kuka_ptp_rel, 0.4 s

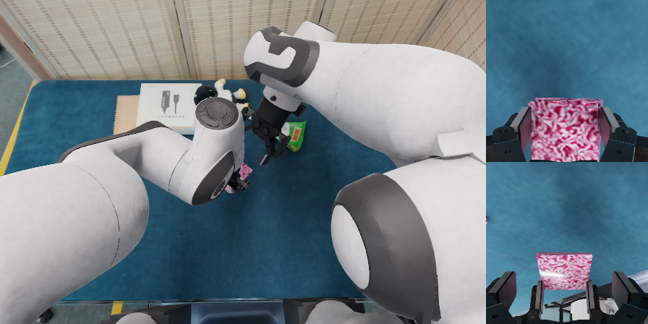R joints 15 15 -7 -122 34 106 -10, 437 -64 162, -46 45 -77, -71 -70 1, 78. L joints -7 -1 -28 -147 -1 145 147, 372 1 132, -1 1 -100, 71 71 0, 53. Camera 114 -30 875, 38 -2 -92, -6 -100 0

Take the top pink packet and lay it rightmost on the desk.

R: PTP_REL {A1 -0.04, A2 0.00, A3 0.06, A4 0.00, A5 -0.01, A6 0.01, A7 0.01}
L: PTP_REL {A1 -0.07, A2 -0.02, A3 0.04, A4 0.01, A5 -0.06, A6 -0.08, A7 0.02}
L: GRIP(42.8)
